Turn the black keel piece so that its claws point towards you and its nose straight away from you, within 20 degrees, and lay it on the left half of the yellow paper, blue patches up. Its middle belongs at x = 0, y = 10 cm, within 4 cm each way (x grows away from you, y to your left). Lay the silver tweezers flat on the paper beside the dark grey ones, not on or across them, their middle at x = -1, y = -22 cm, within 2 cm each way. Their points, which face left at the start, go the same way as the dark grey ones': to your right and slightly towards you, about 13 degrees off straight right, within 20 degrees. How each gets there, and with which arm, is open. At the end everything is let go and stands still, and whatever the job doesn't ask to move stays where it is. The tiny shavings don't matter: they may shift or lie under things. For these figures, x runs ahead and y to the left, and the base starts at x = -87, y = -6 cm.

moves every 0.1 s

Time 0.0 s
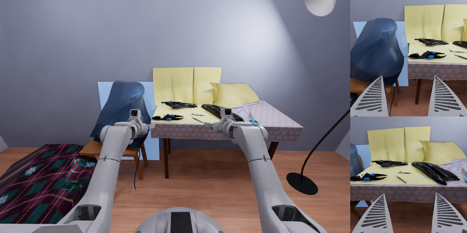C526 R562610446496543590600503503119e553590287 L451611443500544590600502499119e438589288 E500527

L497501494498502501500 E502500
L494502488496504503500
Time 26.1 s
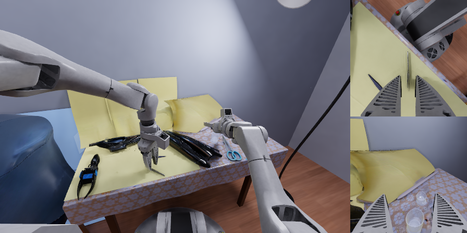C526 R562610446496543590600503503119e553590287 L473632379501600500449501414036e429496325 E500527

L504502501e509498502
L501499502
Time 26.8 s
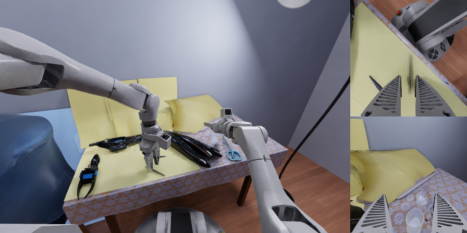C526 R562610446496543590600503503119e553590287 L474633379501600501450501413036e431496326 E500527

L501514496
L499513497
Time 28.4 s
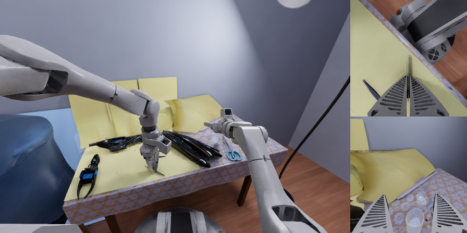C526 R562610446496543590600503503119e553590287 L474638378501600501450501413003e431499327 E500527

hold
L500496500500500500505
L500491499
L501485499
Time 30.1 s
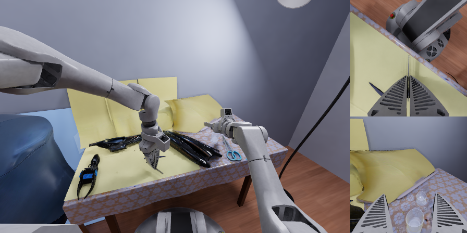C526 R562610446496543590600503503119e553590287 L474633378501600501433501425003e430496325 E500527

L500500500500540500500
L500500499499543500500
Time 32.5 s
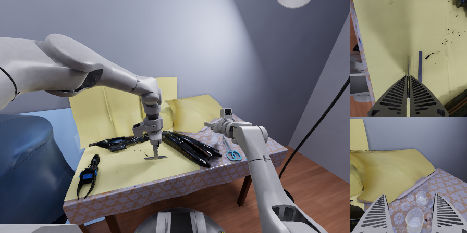C526 R562610446496543590600503503119e553590287 L475633394500600499489501599003e451500329 E500527

L498509504
L498508503
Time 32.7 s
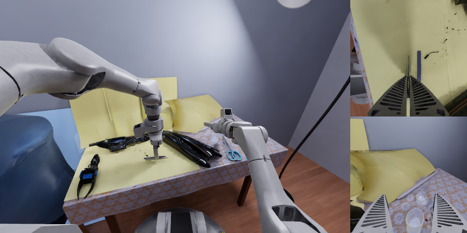C526 R562610446496543590600503503119e553590287 L476635395500600499490501599003e452502329 E500527

L497508503500501500500e510505500
L497506502e509503500
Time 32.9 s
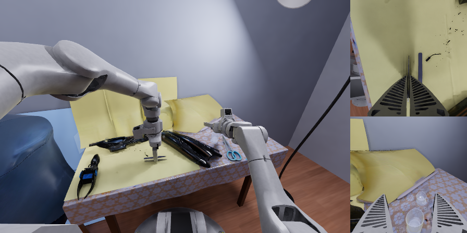C526 R562610446496543590600503503119e553590287 L474637394500600498491502600003e454503329 E500527

L502501504
L501503502
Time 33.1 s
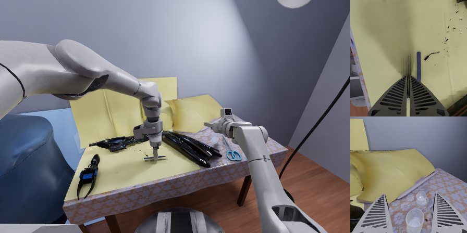C526 R562610446496543590600503503119e553590287 L475637395500600499491501600003e455503329 E500527

L499503501500500501518
L499502500500500500518
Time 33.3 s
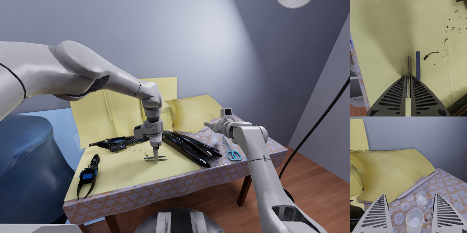C526 R562610446496543590600503503119e553590287 L475637396500600499491501600013e455503329 E500527

L499501500500500500511
hold
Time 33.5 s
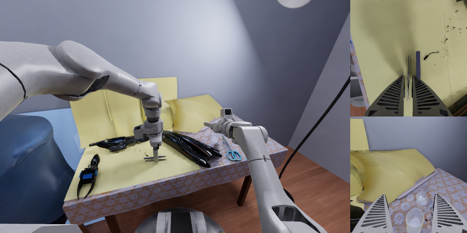C526 R562610446496543590600503503119e553590287 L475637396500600499491501600019e455503329 E500527

hold
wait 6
L500494500
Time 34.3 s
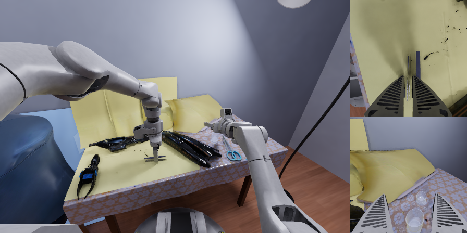C526 R562610446496543590600503503119e553590287 L475637396500600499491501600019e455503329 E500527

L500488500
L500474499500500500506
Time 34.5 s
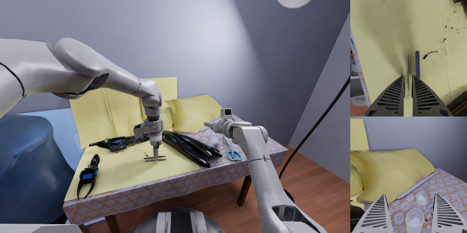C526 R562610446496543590600503503119e553590287 L475635396500600499492501600020e455501329 E500527

L500463498500500500506
L502456493500500500540
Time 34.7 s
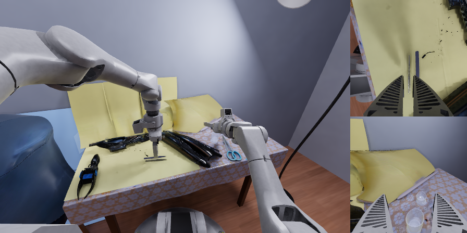C526 R562610446496543590600503503119e553590287 L475627395500600499492501600032e453495328 E500527

L504454487500499500540
L507460480500499500540e497461485
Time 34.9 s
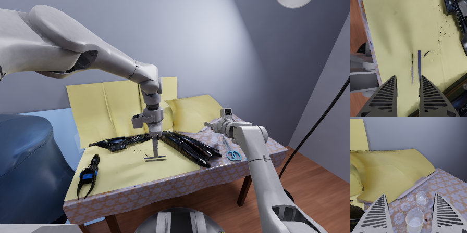C526 R562610446496543590600503503119e553590287 L477619391500600498491502600064e452488325 E500527

L508468476500500500531e498463484
L505481487501501501519
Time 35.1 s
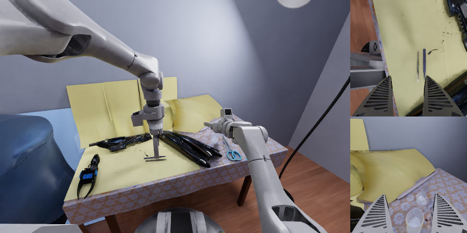C526 R562610446496543590600503503119e553590287 L478614387500600498492502600085e452482323 E500527

L501491497501500501507
L499498499
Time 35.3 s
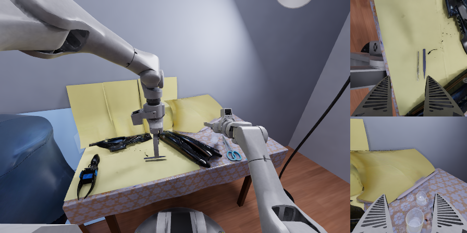C526 R562610446496543590600503503119e553590287 L478613386500600499492501600088e452481322 E500527

hold
hold
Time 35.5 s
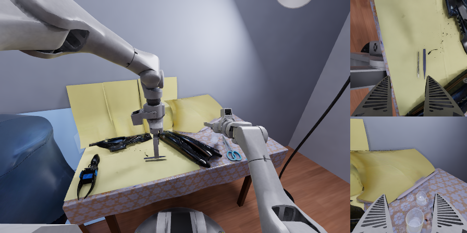C526 R562610446496543590600503503119e553590287 L478613386500600499492501600089e452481322 E500527

hold
hold
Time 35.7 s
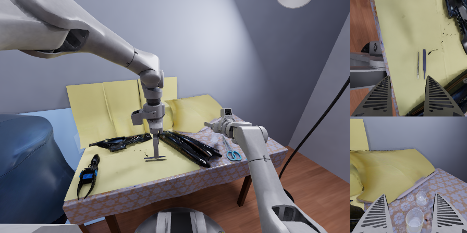C526 R562610446496543590600503503119e553590287 L478613386499600499492501600089e452481322 E500527

hold
hold
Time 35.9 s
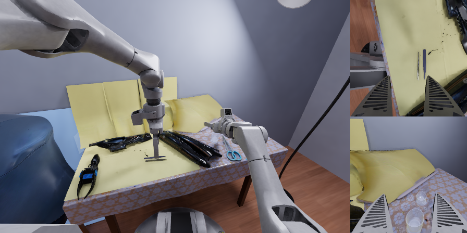C526 R562610446496543590600503503119e553590287 L478613386499600499492501600089e452481322 E500527

hold
hold
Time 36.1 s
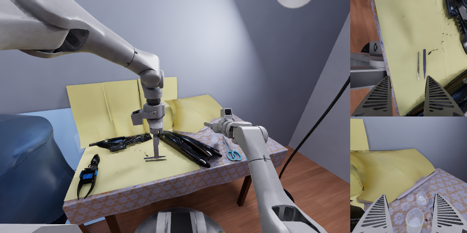C526 R562610446496543590600503503119e553590287 L478613386499600499492501600089e452481322 E500527

hold
hold
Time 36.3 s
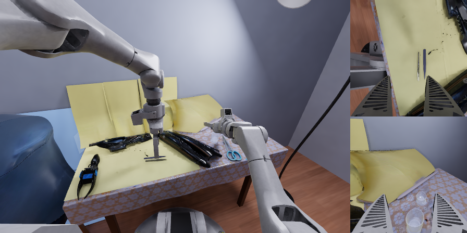C526 R562610446496543590600503503119e553590287 L478613386499600499492501600089e452481322 E500527

hold
hold
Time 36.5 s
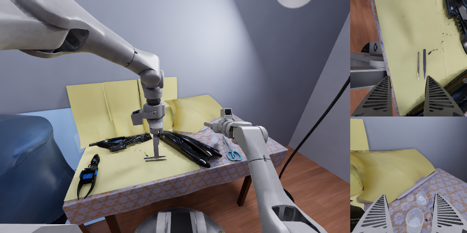C526 R562610446496543590600503503119e553590287 L478613386499600499492501600089e452481322 E500527

hold
hold
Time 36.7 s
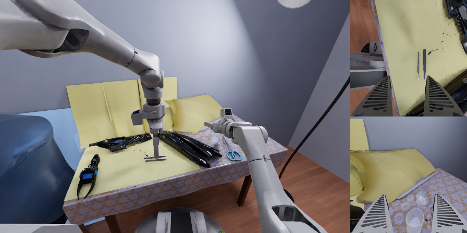C526 R562610446496543590600503503119e553590287 L478613386499600499492501600089e452481322 E500527

done
